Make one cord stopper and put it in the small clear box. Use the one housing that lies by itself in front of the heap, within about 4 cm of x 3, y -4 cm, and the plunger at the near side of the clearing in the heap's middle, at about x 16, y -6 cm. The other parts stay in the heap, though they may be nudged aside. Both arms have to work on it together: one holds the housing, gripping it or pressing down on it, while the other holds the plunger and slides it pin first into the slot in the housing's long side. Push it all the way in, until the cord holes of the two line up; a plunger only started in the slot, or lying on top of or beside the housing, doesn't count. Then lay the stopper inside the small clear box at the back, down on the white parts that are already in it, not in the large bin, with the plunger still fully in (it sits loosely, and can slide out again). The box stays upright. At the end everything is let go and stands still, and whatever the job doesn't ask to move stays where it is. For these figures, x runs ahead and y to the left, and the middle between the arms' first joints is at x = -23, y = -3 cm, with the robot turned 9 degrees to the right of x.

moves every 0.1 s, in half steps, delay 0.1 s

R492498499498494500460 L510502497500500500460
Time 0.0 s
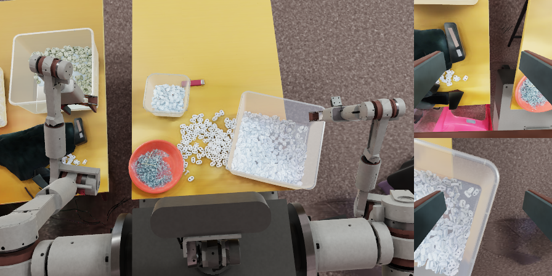C573 R597784358499595531600499507078e618774282 L395782360501600500600499509078e394762298

R488490501500490498460 L527506490500500500460
R484490503500490498460 L533506488502498500461
R484490503498488498474 L535506488502500498480
R484490503500488498490 L533506490500500498495
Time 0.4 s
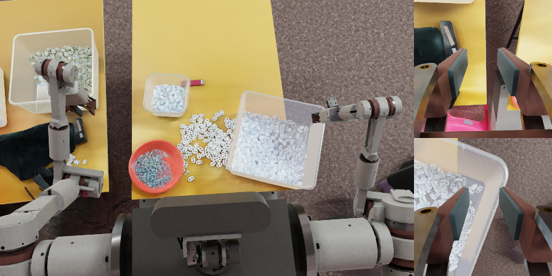C573 R594784357498596529599498514030e618774284 L399782359501600502599499511032e396763298

R486490503500490498500 L531506490
R486490501498490498500 L531506490502500500500
R484490503500488498500e511490521 L533506488e535512488
R484490503500488498500e511490519 L533506486500500500500e539510489
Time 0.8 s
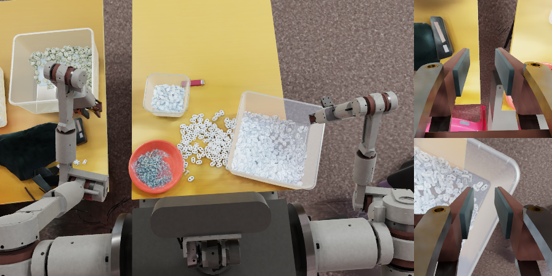C573 R589783356497596526597497524023e618773287 L404783357500600503599499512030e400765296

R486490503498490498500 L535506488500498498500
R484488505500488500500 L533506490
R486490503500488498500 L531506490502500500500
R486492501500490498500 L531506490
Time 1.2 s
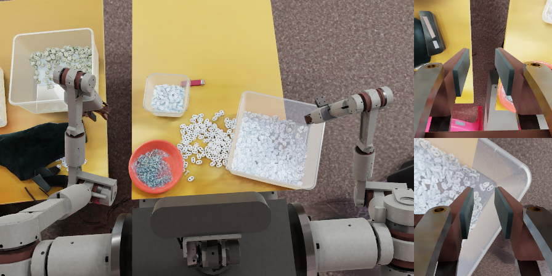C573 R586782356496597524594496533023e618772291 L410783356500600504599500514030e406766294

R484490503500490498500 L533506488500500500500
R482490503498488498500 L533506488500498498500
R482490503498488500500 L533506488
R484490503500488500500 L533506488502500500500
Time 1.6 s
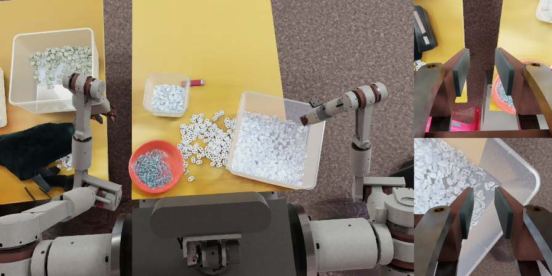C573 R582781355495598521591495541023e617770294 L415784354500600505599500515030e409768292

R486490503500490498500e507490521 L531504488
R484490503500490498500e504488522 L531504488500500500500
R484490505500488498500 L531506488500498500500
R484490503498488498500 L533506488
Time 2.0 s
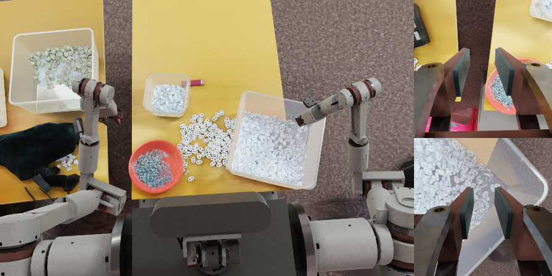C573 R578780354495598519587495550023e616769297 L420785352499600506599500517030e413769290

R484490503498490498500 L533506488502500498500
R482490503500490500500 L533506488
R484490503500488500500 L531506488500500500500e503506490
R484490503498488498500 L531504490502500500500e501504492
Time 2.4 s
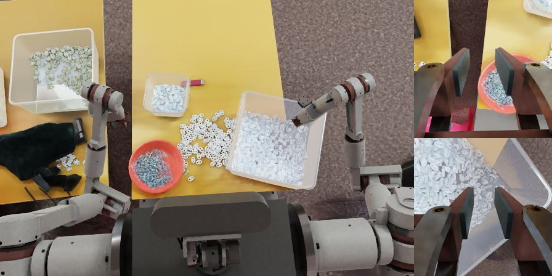C573 R574779354495599516582495557023e615768301 L426785349498600507598500519030e416770288

R482490503498490498500 L531504490
R482490503500488500500 L531506486500498500500
R482492503500488500500 L533504488
R482492503498490498500 L533504488502500498500
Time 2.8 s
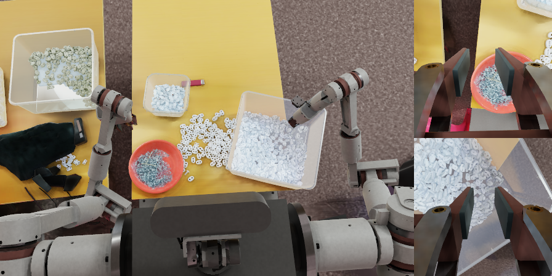C573 R571778353495599514576495565023e613767304 L431786348497600508598501520030e417771286

R484490503498490498500 L531504488e499504492
R484490503500488500500 L531506488500500500500e496504496
R482490503500488500500 L529506490500500500500
R482490503500488498500 L531504488502498500500
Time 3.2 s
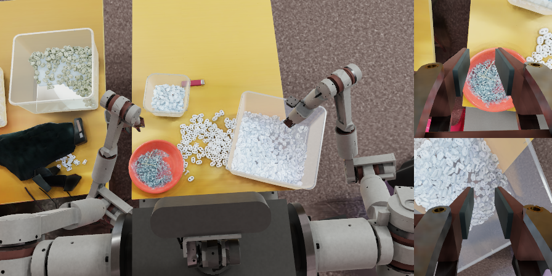C573 R567778352495599511570496572023e610765307 L437787346498600510598500521030e419771285

R482490503500488498500 L533504486
R482492501498488498500 L533504486
R482492503498490500500 L531504488500500498500e496502498
R482492503500490500500 L531504490e492502499
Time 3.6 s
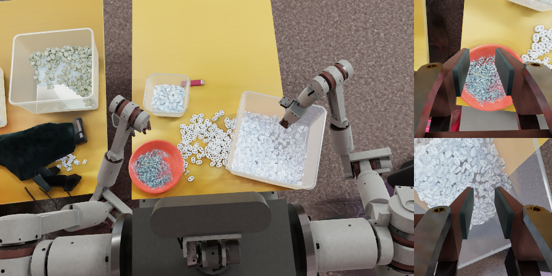C573 R563777352496600508563496578023e608764310 L443787344497599511597501523030e421772283

R482492503500488498500e497488518 L527504490502500500500
R482492503500488498500e497488520 L531504488
R484492503500488498500 L533506486500500500500
R482492501498488500500 L533504488500498500500
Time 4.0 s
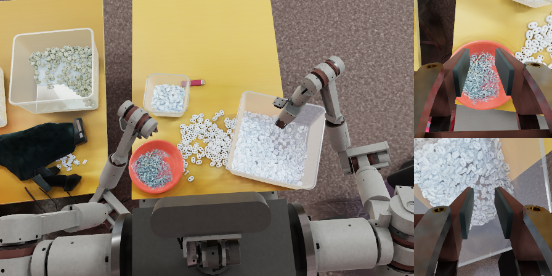C573 R559776351497600506555496583023e606762313 L448788342496599512597501524030e421772283

R482492503498490500500 L529504488e496500502
R482494503500490498500 L529504488502500500500e490502501
R482494503500488498500 L529504488504500502500
R480494503500488500500 L531506486
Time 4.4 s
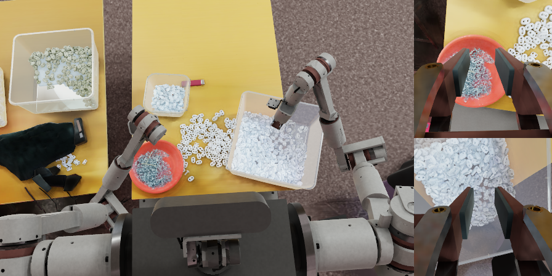C573 R555776350498600504547497588023e604761316 L453789340495599514596501526030e422772282

R480494503500488500500 L531506486502500500500
R482494501500488498500 L531506486504498500500
R482494503500490498500 L531506486e500502496
R482496503500490500500 L529508486504500500500e498502496
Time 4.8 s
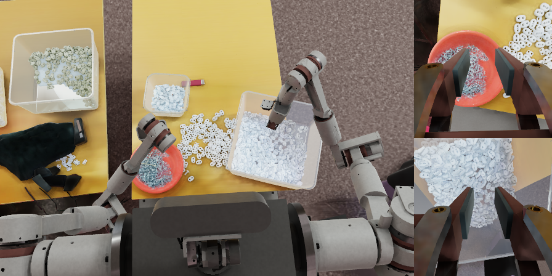C573 R551775350500600503539498592023e601759318 L459790338494599516596501528030e424773280

R480498503500488500500 L525508488506498502500
R480498503500486498500 L527512482506498502500
R480496503500486498500 L529510484506500502500
R480496503500488498500 L527510482506500502500
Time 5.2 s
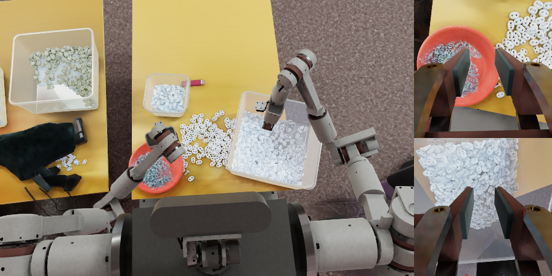C573 R547776349501600501529499596023e598758319 L464791336492597521595501530030e425774278

R482498503502490500500 L523508486506498502500
R480500503502488500500 L523512486508498503500
R476500502500486498500 L523514484510498505500
R472500502500484498500 L524516480510498505500e517510461
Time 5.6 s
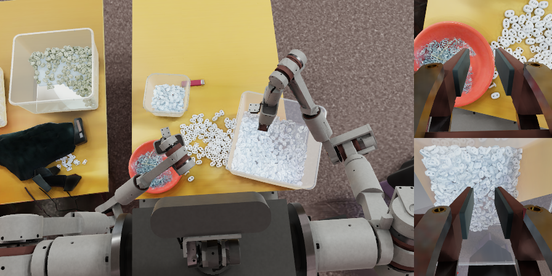C573 R543776348503600501520499598023e596757321 L468793334489596527594502533030e426775275

R472500502502482498500 L524514480510498505500e521510453
R482500503502488498500 L517512481
R482500503502490498500 L517510485506500502500
R476502502502486498500 L517512485510498503500
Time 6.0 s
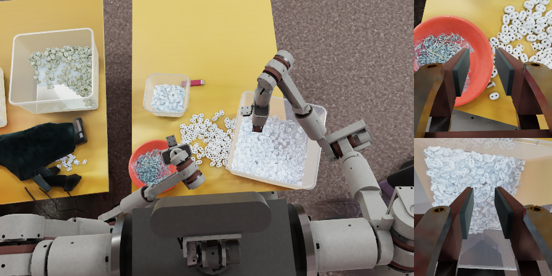C573 R539777348505600501509498600023e593756323 L470796331484593533594503535030e428777267

R472504502502482498500 L517516481510498505500
R472506502500482498500 L518516479510498505500
R482502503500490500500 L515512483
R482502503502490500500 L513514483504498502500
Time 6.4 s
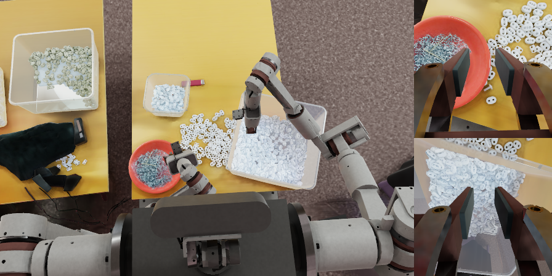C573 R533779347507600502496499600023e590754324 L473799329481589540593503537030e434778253

R476504502504484498500 L513512487510498505500
R474506502502484498500 L516516479508498505500
R474506502502484498500e478500498 L514516479508498505500
R480504503502488498500e480502495 L511512485506498502500
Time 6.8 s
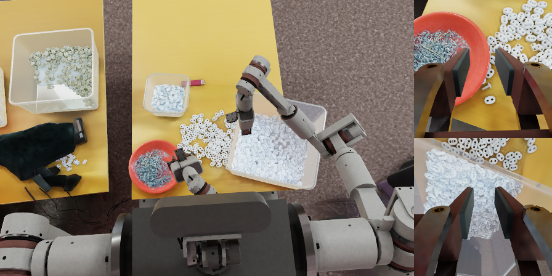C573 R529781347508600504485498599023e588754324 L475801327477585546592504539030e438778242

R478504502502488500500 L511512485506498502500
R476506502502486498500 L511512487510498505500
R474506502502484498500 L511516483508498505500
R472506502502484498500 L511514485508498505500
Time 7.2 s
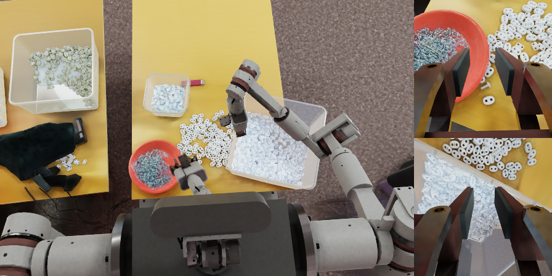C573 R524783347510599505474498597023e584754324 L476803325473581552591504541030e440776232

R480504503502488498500 L509510487506498502500
R480504503502488500500 L509512487508498503500e507492462
R476506504502486500500e480502495 L511514487510498505500e505490460
R474506502502484498500e476502494 L511516483508498505500
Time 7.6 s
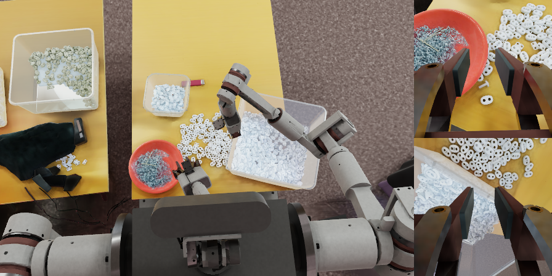C573 R520785347511599507464497593023e581753325 L478805323469576557590504543030e440775225

R472506500502484498500 L511514485510498505500
R478504502502488498500 L507510488508498503500e508488467
R478504502502488500500 L507510486506498502500e513486461
R476506502502484500500 L507516482508498505500
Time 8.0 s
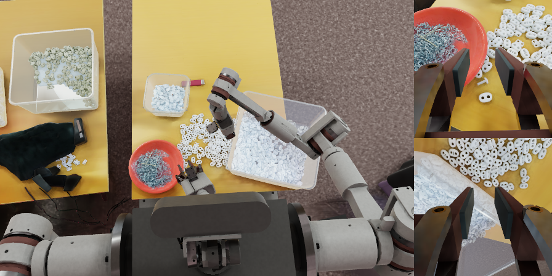C573 R515787346512599509453498588023e577752324 L479808321466571562589503545030e441774219

R474506502502484498500 L511514487510498505500
R474506502502484498500 L511514487510498505500e512486471
R480504503502488498500e482500493 L509510489506500504500e519482465
R478504502502488498500e480502493 L507514484506498504500
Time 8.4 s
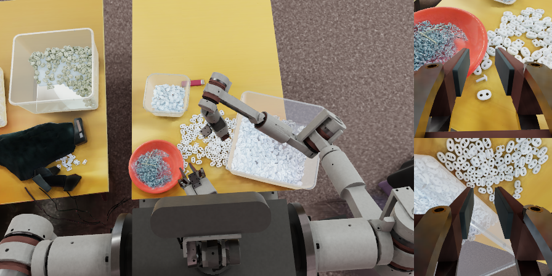C573 R510789346513598511443498582023e575751324 L480810319462565566588503547030e441772215

R472506500502486500500 L509512489510496505500
R472506502502484500500 L511514487510498505500
R474506502502484498500 L511512487510498505500e516486475
R480504503502488498500 L509510491506498504500e522482472
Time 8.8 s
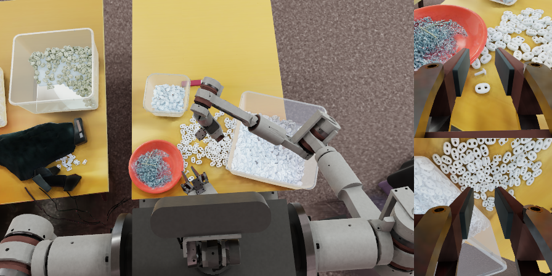C573 R505791345514598513434499575023e571751323 L481813317459558570587502549030e442771212

R478504502502488498500 L507514486504498502500
R476506504502484498500 L509512487510498503500
R474508502502484500500e483504489 L509512487510498505500
R474508502502484500500e481506485 L509512487510496507500e521488491
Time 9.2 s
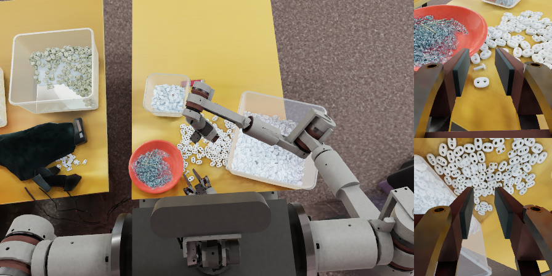C573 R501793345514598516426500567023e568750324 L483815315456552573586501551030e445769210

R478506498502488500500 L509510491508498505500e523486488
R482508503502490498500 L509512489506498502500
R480514505502486498500 L509512489508498503500
R478516502504484498500 L511512487508498505500
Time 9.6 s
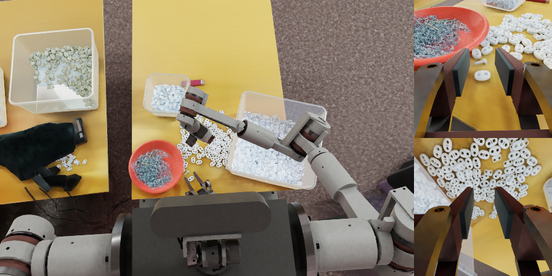C573 R496796345514597518419501559023e565751321 L484817312453545576585501552030e447768209

R480518503504484498500e487512481 L509512489510496505500
R482514503502488500500e488514477 L509510491508498505500
R486516499502490500500 L506504494e514492495
R492522503504490500500 L504502498e513490489
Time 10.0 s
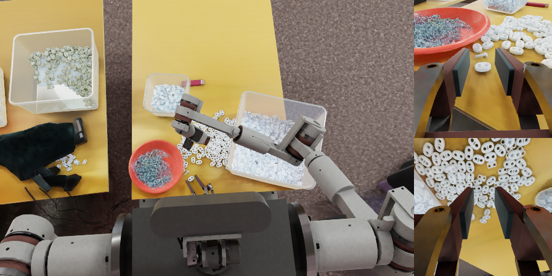C573 R493800345513597522413501550023e563752319 L485819311450538578584500554030e448768212

R494524506504490500500 L502502496
R492524503502490498500e497516480
R492524505502490498500e496518476
R490524501502490500500
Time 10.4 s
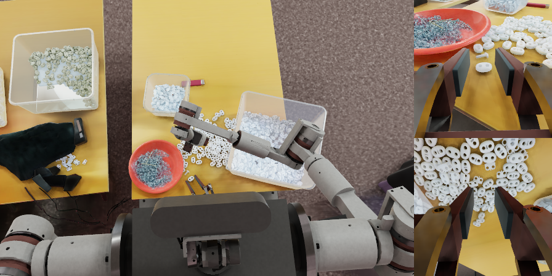C573 R492806345513596525409501542023e564754316 L485819310450538578584501554030e449768211

R494518504504492500500
R498516504504494500500
R498516506502494500500e503516480
R498516506502494500500e502518476
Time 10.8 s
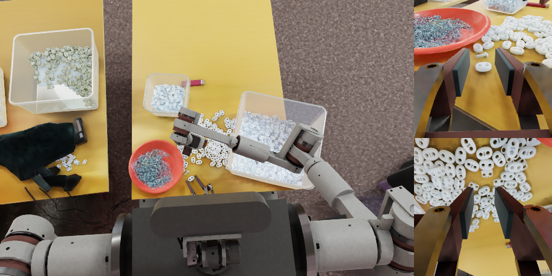C573 R490810345512595528407501536023e564757314 L485819310450538578584501554030e450767210

R496516502
R498514502502496502500
R498510504
R500510506502498500500e499512482
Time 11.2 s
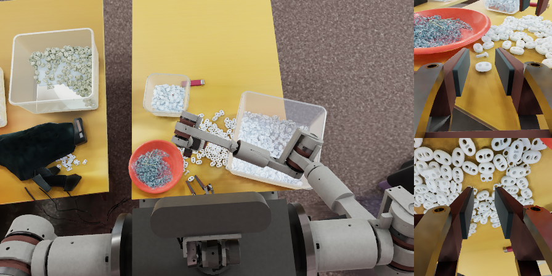C573 R490814345511595529406501533023e564759310 L485819310450538578584501554030e450767210

R498508506502496500500e498514478
R496508502
R498506504502498502500 Le506494494
R500504504 Le506494494
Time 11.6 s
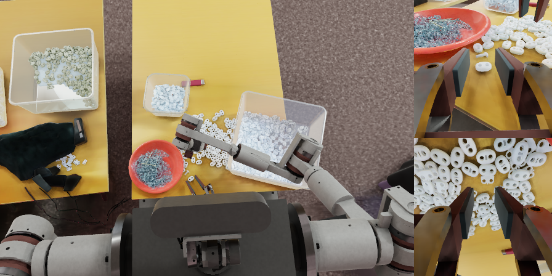C573 R490817345511595530405501531023e565761307 L485819310450538578584501554030e450767210

R498504504
R498502506502498500500e495510482
R498502506e495510480
R496504502
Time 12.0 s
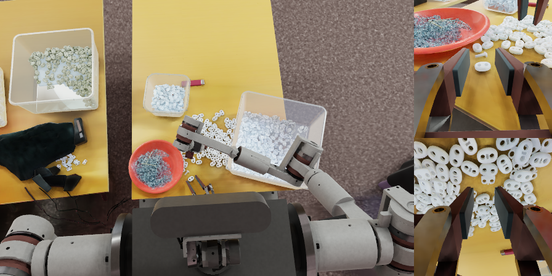C573 R490818346511594532404502529023e565763305 L485819310450538578584501554030e450767210

R498502504
R500500506502498502500
R498500506
R498500504e497506486
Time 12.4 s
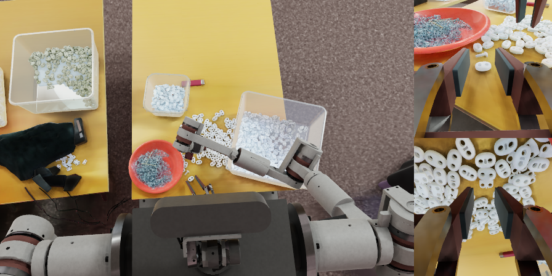C573 R490819346510594532404501528023e565763304 L485819310450538578584501554030e450767210

R498500504e495508484
R498502504500500500500
R500502506
R498500506502498502500
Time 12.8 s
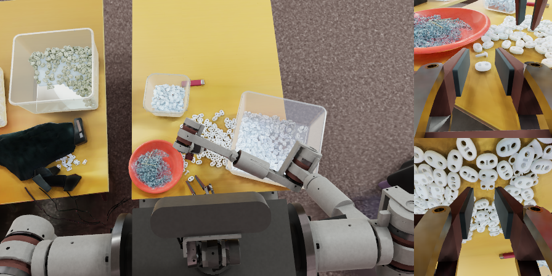C573 R490820345511594532404502528023e564764302 L485819310450538578584501554030e450767210

R498500506
R500502504
R500498506e497504490
R498496506e497504492
